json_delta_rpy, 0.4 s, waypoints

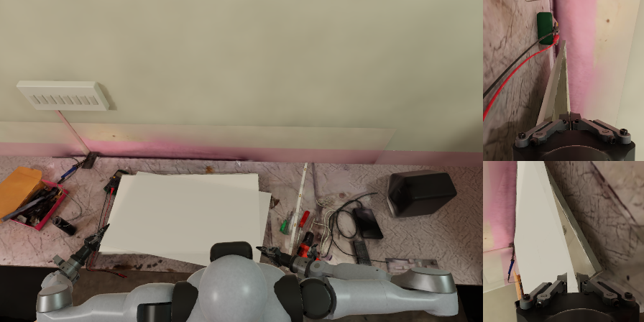R 256 -91 94, 51 73 -46, -40 -27 -88, 15. L 416 580 84, 85 -53 -8, 8 -1 100, 2. Camera -129 -27 1360, 55 -1 -83, -6 -100 -3

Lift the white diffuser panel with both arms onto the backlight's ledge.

{"right": {"position": {"x": 3.1, "y": -0.1, "z": -0.2}, "grip": 0.00}, "left": {"position": {"x": 3.4, "y": -0.4, "z": -3.8}, "rotation": {"roll": 0.0, "pitch": 0.1, "yaw": -0.2}, "grip": 0.00}}
